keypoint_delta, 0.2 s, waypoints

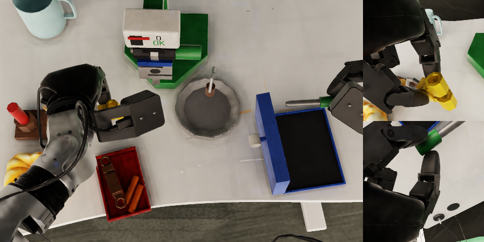R 249 682 286, -52 85 10, 3 -11 99, 16, tips 4 72 129, 2 96 125, -44 44 62. L -129 691 270, 6 100 -2, 1 -2 -100, 17, tips 17 -70 128, 17 -90 131, -33 -36 59. Camera 777, 0 94 35, 100 0 0

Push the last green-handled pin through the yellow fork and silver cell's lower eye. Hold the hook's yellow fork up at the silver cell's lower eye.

R502455498493495523493497492m500500500 L491483500535496520536494486
